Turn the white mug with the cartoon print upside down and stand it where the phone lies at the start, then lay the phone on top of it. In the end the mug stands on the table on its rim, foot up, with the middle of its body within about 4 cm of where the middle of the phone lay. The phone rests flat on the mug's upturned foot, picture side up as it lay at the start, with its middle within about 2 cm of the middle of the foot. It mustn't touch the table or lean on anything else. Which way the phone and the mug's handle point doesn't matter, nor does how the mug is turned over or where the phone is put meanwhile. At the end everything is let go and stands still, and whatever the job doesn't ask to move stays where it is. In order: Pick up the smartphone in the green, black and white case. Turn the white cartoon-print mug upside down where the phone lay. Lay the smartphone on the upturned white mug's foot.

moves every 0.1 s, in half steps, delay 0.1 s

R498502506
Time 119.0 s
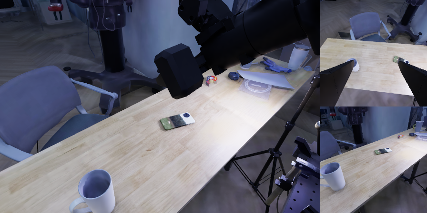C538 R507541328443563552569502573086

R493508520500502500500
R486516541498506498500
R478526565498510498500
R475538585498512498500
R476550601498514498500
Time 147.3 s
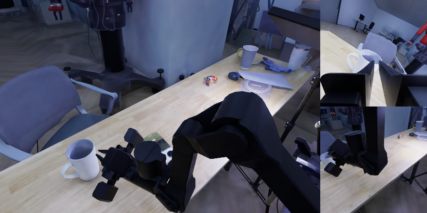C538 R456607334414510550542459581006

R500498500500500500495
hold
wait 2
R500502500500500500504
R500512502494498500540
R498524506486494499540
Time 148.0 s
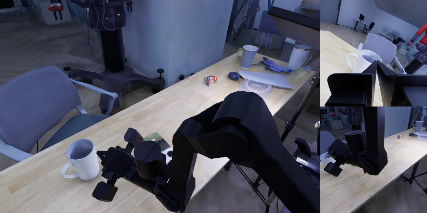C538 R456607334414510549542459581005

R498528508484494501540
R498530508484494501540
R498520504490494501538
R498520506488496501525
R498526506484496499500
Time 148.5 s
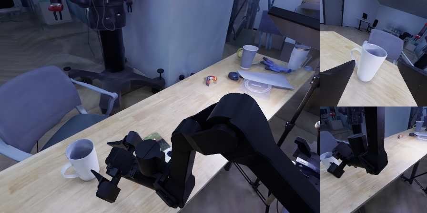C538 R456614335412516544538470588088

R498528508482494499500
R498528508484494501500
R498516504492496502500
R498514504492498500500
R498518504490496499500
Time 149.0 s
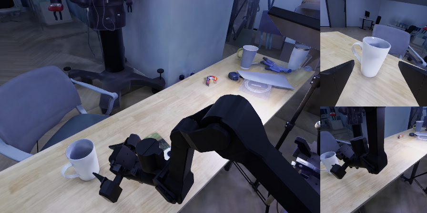C538 R455620336410520539535480592085

R498520506488496499500
R498516506490496501500
R498514506490498501500
R498512504492498500500
R500510504494498500500
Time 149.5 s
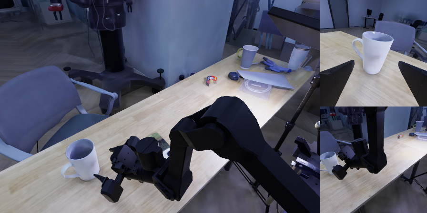C538 R455624337409524535533489594085

R500510504494498500500
R498510504494498500500
R498508504
R500508502494498500500
R500508502494498500500
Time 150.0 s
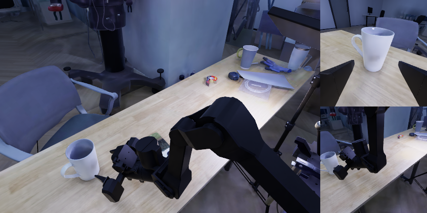C538 R455627338409526532531493595085

R498510504494498502500
R498508504496500500500
R498508502496498500500
R500508504494498500500
R498508502
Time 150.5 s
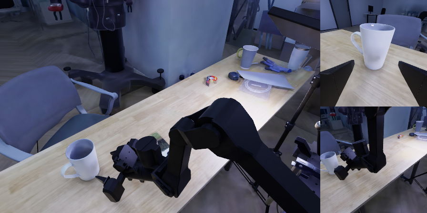C538 R455629338409528530530497595085

R498508502494500500500
R498508502
R500506502496498500500
hold
hold
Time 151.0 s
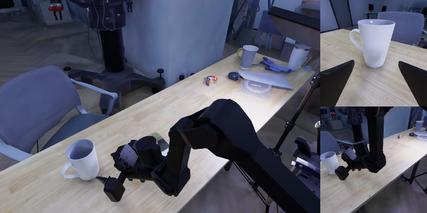C538 R455631339409530528529501596085

R498498502
hold
hold
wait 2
R492502504500502502500
R471508512502502506500
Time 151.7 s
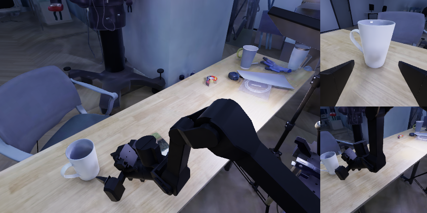C538 R455631339408529527529501596085

R449516519504500508500
R435522522503500510500
R435524520503500512500
R445520515503500512500
R465514510502500508500
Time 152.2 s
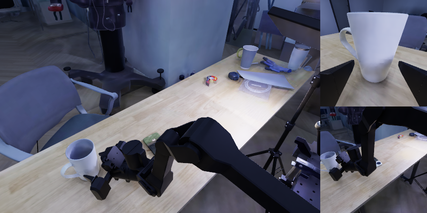C538 R441636343406521528529501596085

R486506503
hold
hold
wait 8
R492500504
R484500507
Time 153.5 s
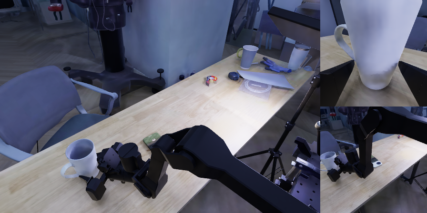C538 R438637344406519528529501596085

R480496507
R484498507
R486500505
R486498505
R486498505
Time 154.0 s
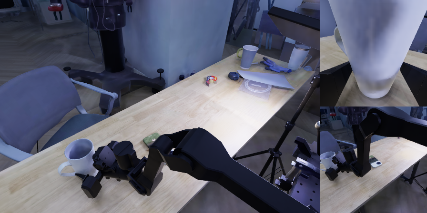C538 R434637345406519528529501596085

R490498505
R496502502
R500506500
R502510498
R502508498
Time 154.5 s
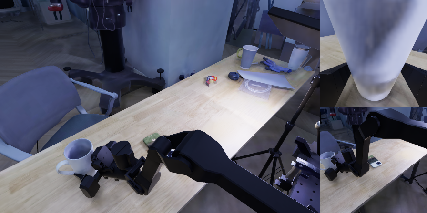C538 R433638346406519528529502596085

R504506500
R504506500
R504508498
R502510498
R502508498
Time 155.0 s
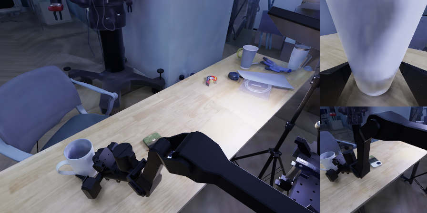C538 R434640346406519529530501596085

R502508498
R502506498
R502504500
hold
hold
